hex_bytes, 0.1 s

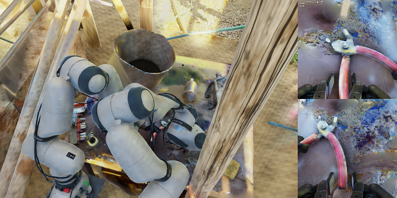R 159 1205 686, -18 85 49, 98 14 11, 39. L 44 1205 754, 45 87 22, 73 -22 -64, 38. Camera 1224, 0 77 64, 100 0 0

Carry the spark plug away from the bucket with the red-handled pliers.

800800800800800800B3D800800800800800800B22
